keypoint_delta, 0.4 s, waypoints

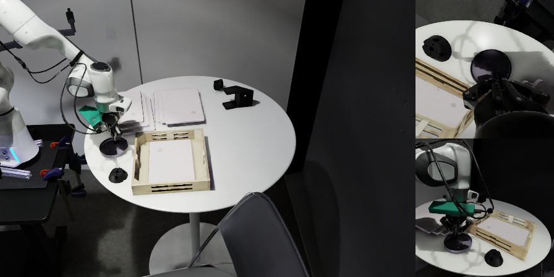R -384 980 1140, -1 100 -2, -60 1 80, 7. Camera 1006, 0 65 76, 100 0 0

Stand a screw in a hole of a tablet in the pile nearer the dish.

R505506499499500507504500500
